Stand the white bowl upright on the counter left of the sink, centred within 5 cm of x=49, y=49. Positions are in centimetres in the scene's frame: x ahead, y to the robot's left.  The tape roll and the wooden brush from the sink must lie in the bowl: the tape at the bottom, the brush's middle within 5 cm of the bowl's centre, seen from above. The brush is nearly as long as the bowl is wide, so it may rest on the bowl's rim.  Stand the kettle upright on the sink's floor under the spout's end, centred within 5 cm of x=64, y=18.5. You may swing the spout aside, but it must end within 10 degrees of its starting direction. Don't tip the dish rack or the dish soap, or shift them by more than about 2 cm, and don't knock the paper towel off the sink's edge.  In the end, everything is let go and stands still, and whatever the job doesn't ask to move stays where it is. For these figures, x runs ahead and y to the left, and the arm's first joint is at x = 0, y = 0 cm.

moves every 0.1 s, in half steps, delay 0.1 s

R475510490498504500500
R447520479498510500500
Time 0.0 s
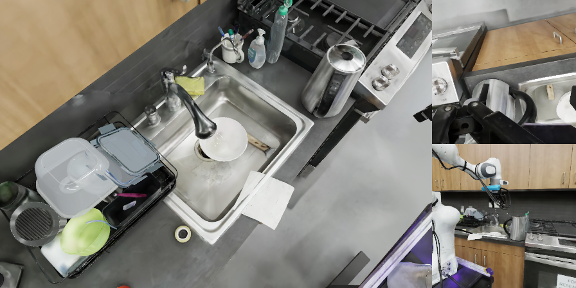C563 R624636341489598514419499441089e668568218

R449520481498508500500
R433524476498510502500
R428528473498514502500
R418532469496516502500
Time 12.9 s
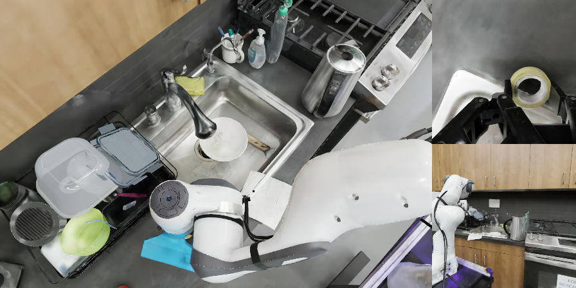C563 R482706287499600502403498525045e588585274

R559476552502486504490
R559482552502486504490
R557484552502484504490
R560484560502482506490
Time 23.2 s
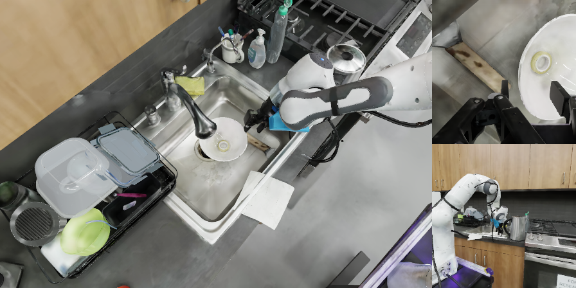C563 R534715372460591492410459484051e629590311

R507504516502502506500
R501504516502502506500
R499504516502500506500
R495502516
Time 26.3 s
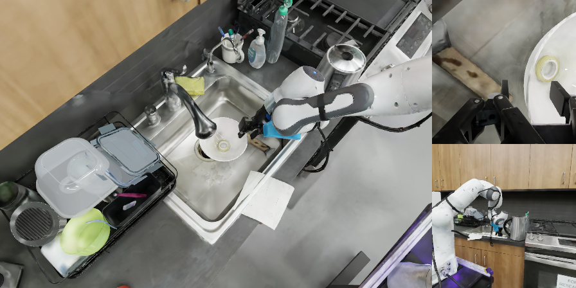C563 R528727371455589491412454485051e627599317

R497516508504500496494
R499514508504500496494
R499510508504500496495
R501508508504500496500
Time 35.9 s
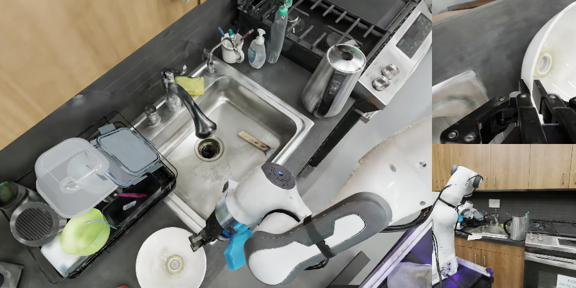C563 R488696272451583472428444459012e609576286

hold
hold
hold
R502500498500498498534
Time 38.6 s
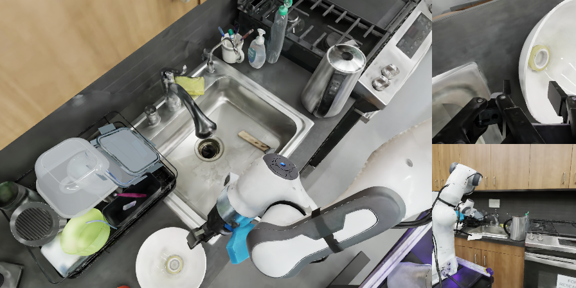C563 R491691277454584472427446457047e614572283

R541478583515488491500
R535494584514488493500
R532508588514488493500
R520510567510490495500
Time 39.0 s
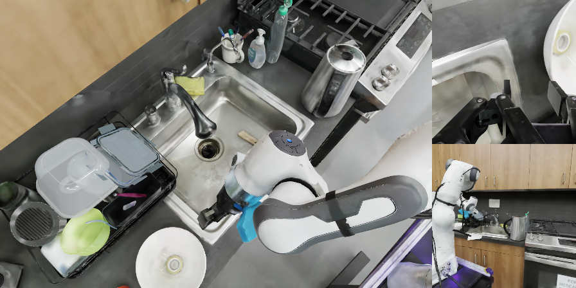C563 R499689289460589477426454451047e618569280

R516514567508488495500
R516516569508486495500
R517520579510486495500
R508516563508488497500
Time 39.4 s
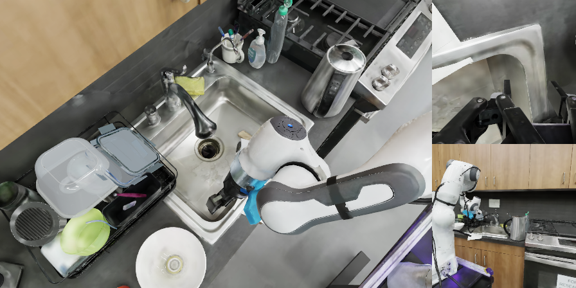C563 R504692299464591480426459446047e619569281

R506522563506488496500
R506526565506486496500
R507532573506484494500
R500530558504486496500
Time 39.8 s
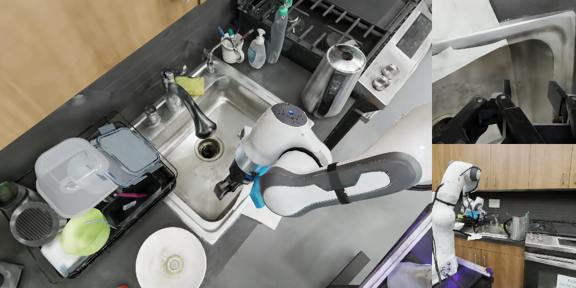C563 R510695311470594484426467441047e619570282

R498534560504486496500
R500538564504486496500
R505542574506484494500
R498536558502486496500
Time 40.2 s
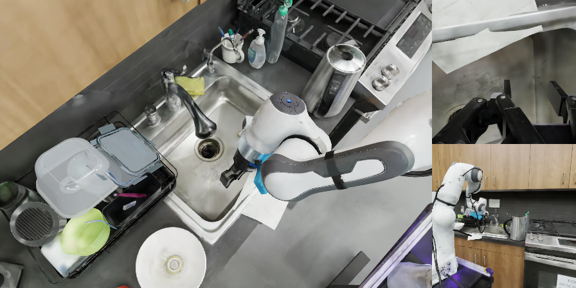C563 R514698320474596487427472437047e619571285

R500540560502486496500
R502544564504484494500
R507550573504484494500
R500544558502486496500
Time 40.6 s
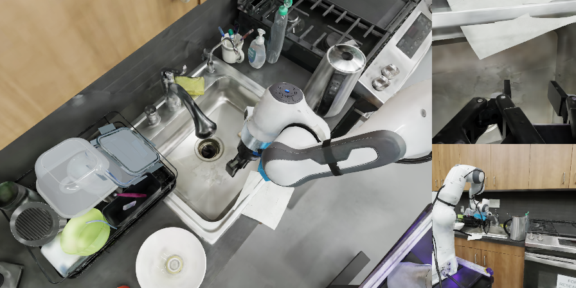C563 R518701330479597489429477434047e618574289

R502548558502486496500
R506552563504484494500
R513556571505482492500
R503550554502486494500
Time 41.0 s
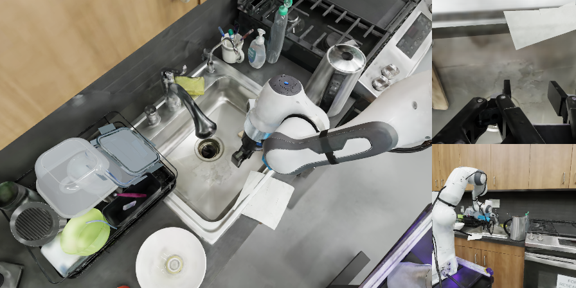C563 R524706341484598492431483429047e617577293

R504552556502486494505
R506556559504484494505
R510558561505484492500
R514564567505484492500
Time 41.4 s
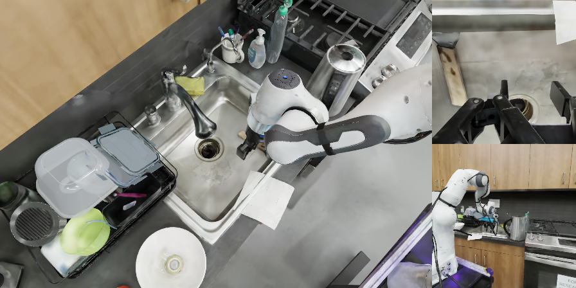C563 R529710349488599495433488426052e617580296

R515568571505484492500
R508562557502486494500
R508564557503484492500
R508566557503484492500
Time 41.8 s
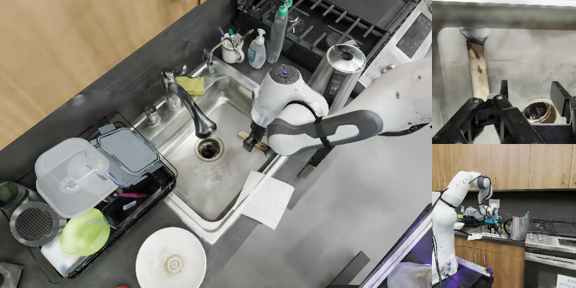C563 R535715359493600497436493424052e616583300

R499556544500486494500
R499558542500486494500
R499558540500486494500
R498554534502488496500
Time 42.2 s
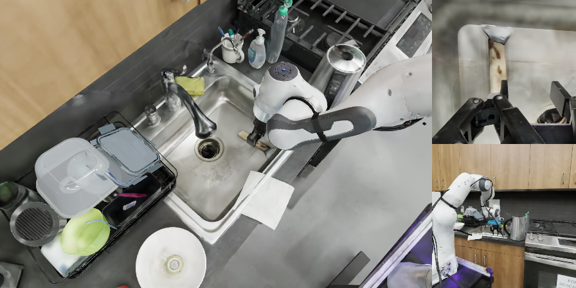C563 R539719365497600499438497421052e615587303

R496554530500488496500
R494552526500488498500
R492552524500488498500
R489548517500490498500
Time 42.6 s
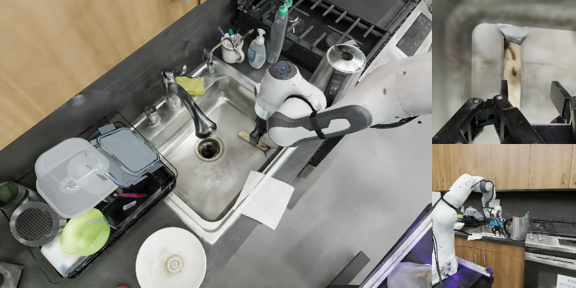C563 R541722369499600500439499420052e614589305

R487548513500490498500
R483548511500490500500
R483550511500490500500
R483548509500492500500
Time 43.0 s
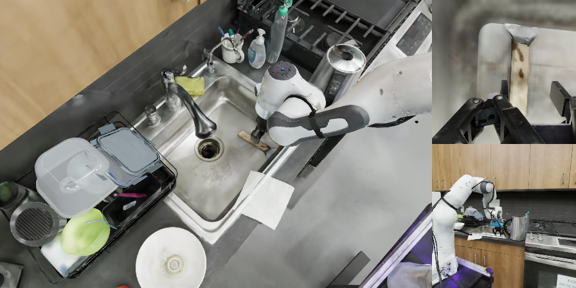C563 R543724371500600500440500420052e614590306

R481548509500492500500
R482548507500492500500
R480544505500492502500
R480540505500492502500
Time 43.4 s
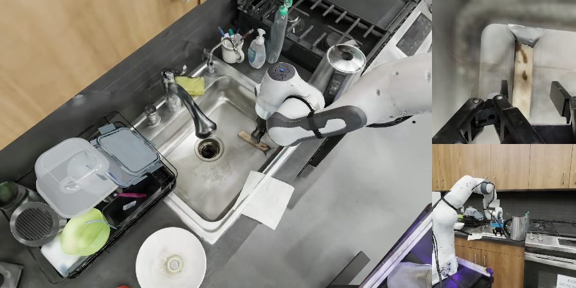C563 R543726372501600500440501420052e613592307

R478538503500492502500
R478536505500492502500
R478536503500492502500
R478536503500492502500
R482534503500494502500
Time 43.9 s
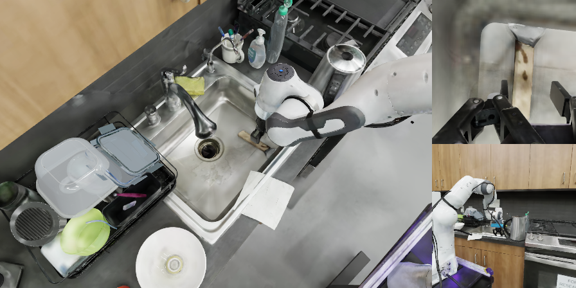C563 R542728372501600500442501419052e613593307

R486526503
R492514503
R496502504
R500494502
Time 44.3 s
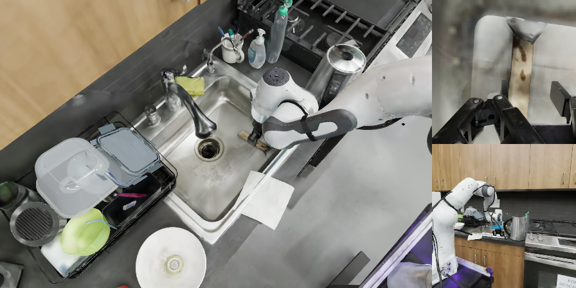C563 R540732372500600500443500418052e611596309

R502492500
R504494498
R504494496
R504494496
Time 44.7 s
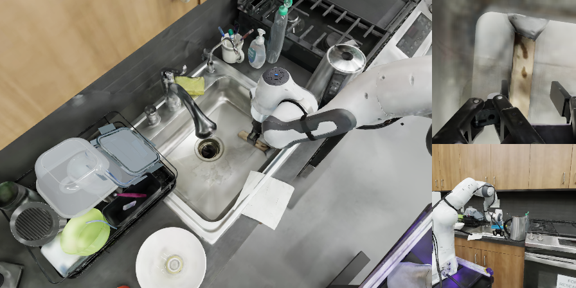C563 R540731373500600500443500418052e611596309

R504494496
R504494496
R504494496
R504496496
R504496494
R504498494
R507500492
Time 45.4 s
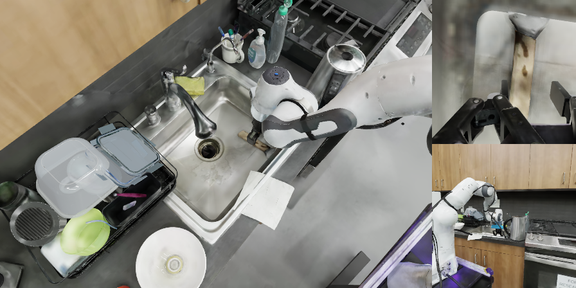C563 R540731373499600501443500418052e611596309

R504500494
R504500496
hold
hold
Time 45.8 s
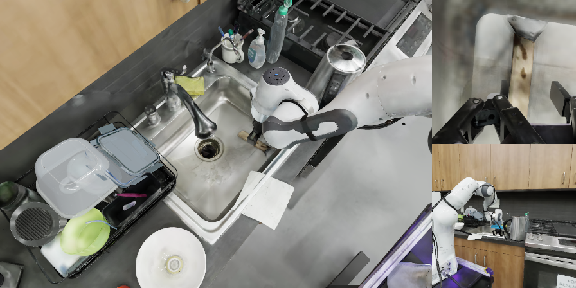C563 R540731372500600500443500418052e611596309

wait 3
R500518502
R502532506
R502534506
R495542508
R491544509
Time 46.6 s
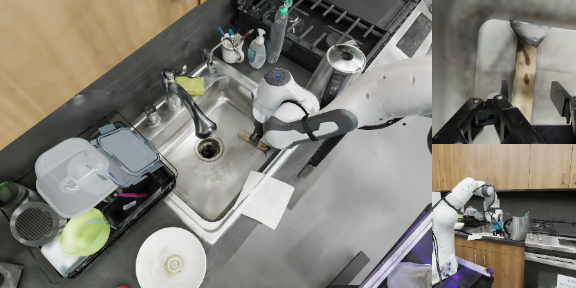C563 R543733372501600500443500418052e611596309

R487544511
R483538513
R483536515
R481534517
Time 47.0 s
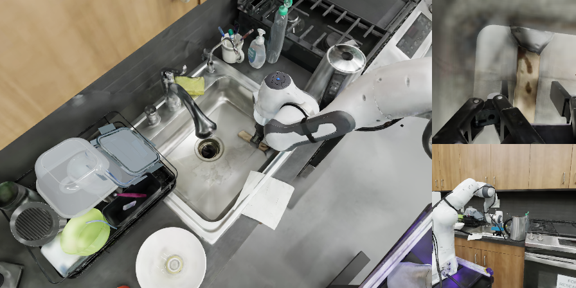C563 R544737371501600499442499418052e611598310

R481536519
R479532519
R479530519
R479530519
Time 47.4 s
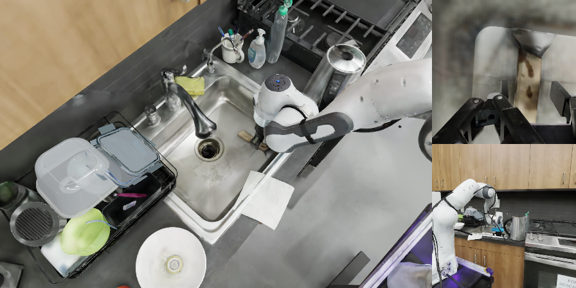C563 R544739371501600498442499418052e611599311

R479526519
R479524519
R481520519
R481518519
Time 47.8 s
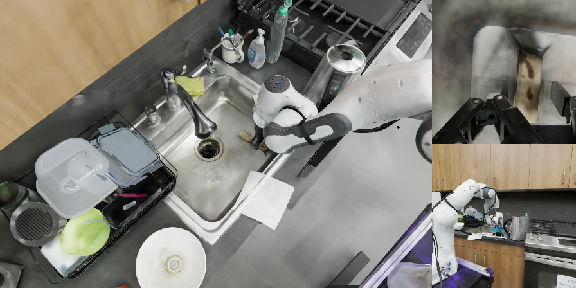C563 R543740372501600499442499418052e610600311

R483516515
R487514511
R494508506
R498502504
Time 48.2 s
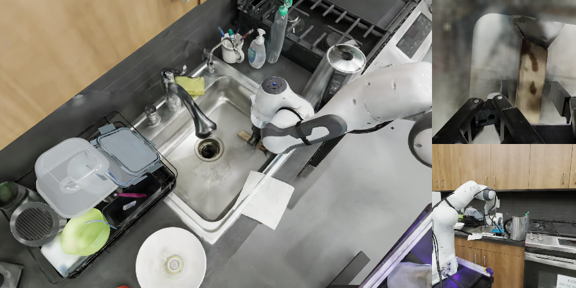C563 R541742373500600500443500418052e609603312

hold
R502494500500500500492
R502496498500500500492
R504496496500500500494
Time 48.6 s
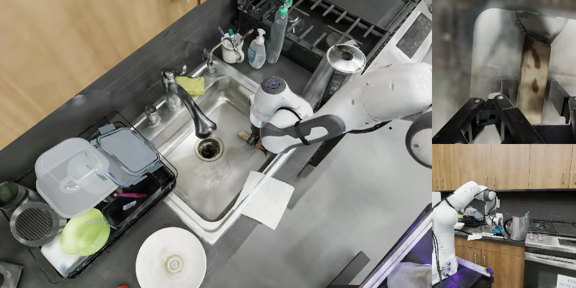C563 R541743374500600500443500418044e609604312

R504496496
R504496496
R504496496
R504496496
R504496496
R504496496
R504496496
R504496496498500500460
R504496496498500500460
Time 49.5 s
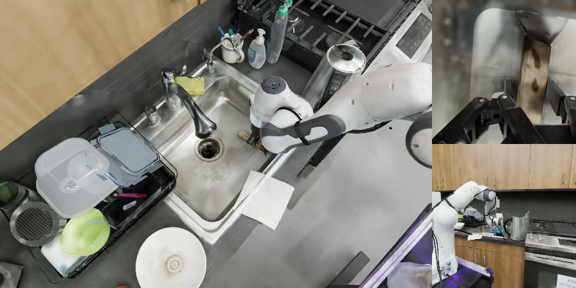C563 R541742374500600500443500418044e609603312

R504498496498500500460
R502498496498500500467
R500500496498500500470
R498498496500500500471
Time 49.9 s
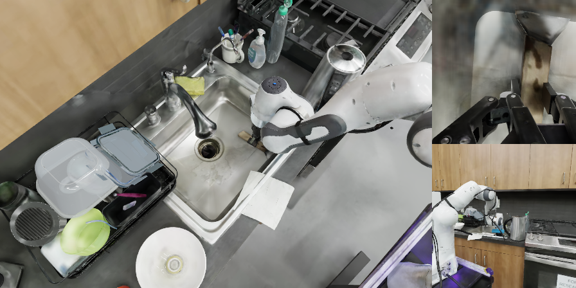C563 R541742374500600500443500418030e609603312

R498498496500500500471
hold
hold
hold
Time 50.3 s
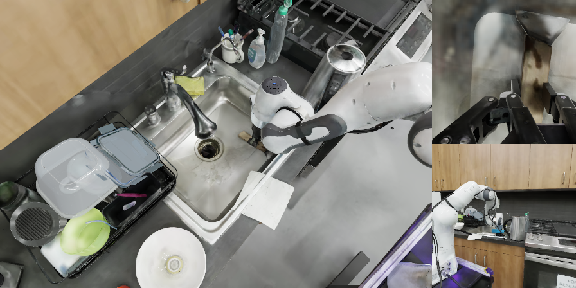C563 R541742373500600500443500418030e609602312

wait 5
R492474497
R484448493498502500490
R467410480496506498490
R456382465492510495490
R447366450490512495490
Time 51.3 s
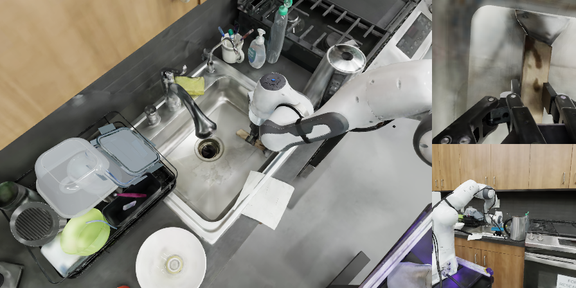C563 R538735373499600500443500418030e609599310

R444360440490512493490
R449368427488514493490
R455376417488514493490
R462390401488516493490
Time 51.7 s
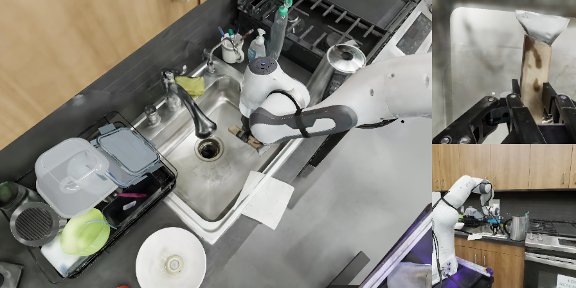C563 R528712362501600495438497422030e609588301

R469402388490516493490
R475424388490514493490
R481440395492514495490
R484452405492512495490
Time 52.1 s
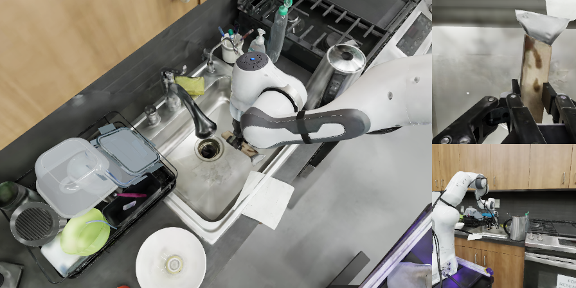C563 R522699347503600491433495426030e609581293

R494468433494510496490
R490470435494510496490
R482470431494510496490
R475468418492512495490
